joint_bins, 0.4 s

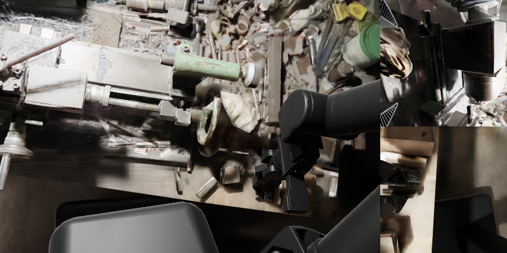R joints 41 -154 15 -128 18 -23 9, 154 -340 14, -35 -2 -94, 11 99 -6, 16. L joints 43 29 84 -149 40 67 -62, 259 436 240, 74 -32 -59, -39 -92 1, 108. Camera 160 1 858, 18 -19 -97, -4 -98 18

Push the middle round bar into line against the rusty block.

129 128 128 129 129 127 128 74 128 128 128 128 128 128 128 255
